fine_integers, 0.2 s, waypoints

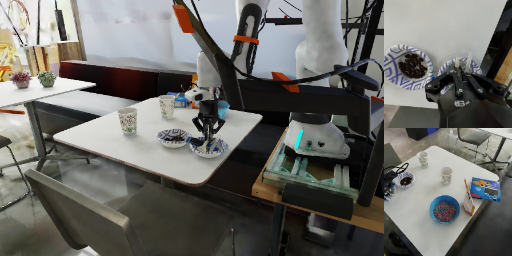R 333 149 41, -1 0 -100, -99 -15 1, 11. Camera -62 979 464, 46 -81 -38, -87 -49 0
33301,14938,4087,23769,-20462,-44,1052

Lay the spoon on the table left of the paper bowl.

33796,14723,6456,23820,-20440,-32,43
